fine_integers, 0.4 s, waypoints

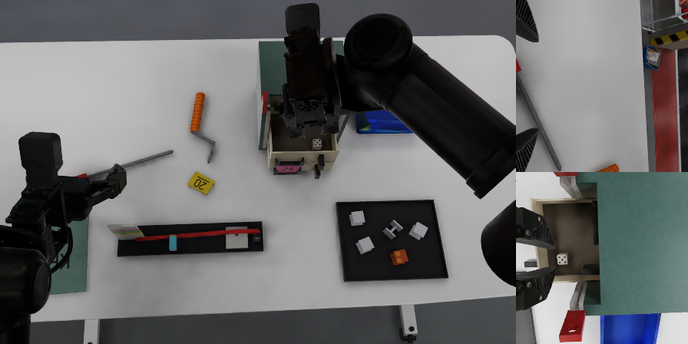R 547 -122 125, 15 -20 -97, 0 -98 20, 23. L 531 282 46, 75 -6 -66, -7 -100 0, 96. Camera 174 11 858, 38 -4 -92, -2 -100 4
54715,-12218,12540,29326,267,2163,2339,53093,28159,4564,28317,-1036,12779,9560

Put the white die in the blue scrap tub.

55094,-13444,7582,29303,415,1991,2469,53093,28159,4564,28317,-1036,12779,9560
